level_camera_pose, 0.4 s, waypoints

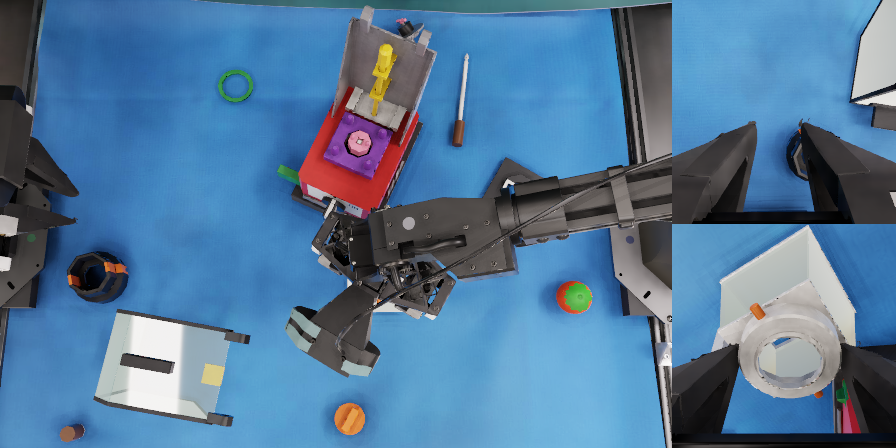R 60 696 98, 3 100 0, -86 3 51, 54. L -257 563 146, 49 87 -1, 0 -1 -100, 23. Camera 790, 1 97 22, 100 -1 0
R515674274503600500414503551054 L436641287549587499500499400023

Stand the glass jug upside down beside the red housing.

R514672274500600499414501552013 L436641287549587499500499400024
